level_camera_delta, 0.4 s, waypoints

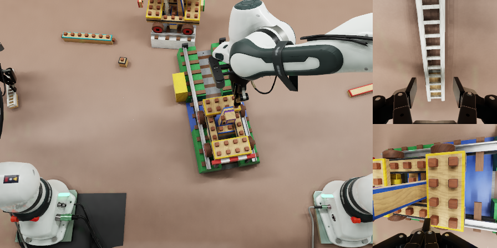R 170 865 404, 6 94 -34, -16 34 93, 0. L -737 990 517, 9 96 -28, 96 -1 28, 55. Camera 1035, -1 94 35, 100 1 0

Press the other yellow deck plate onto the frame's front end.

R500504503500500501500 L502500499500500500501
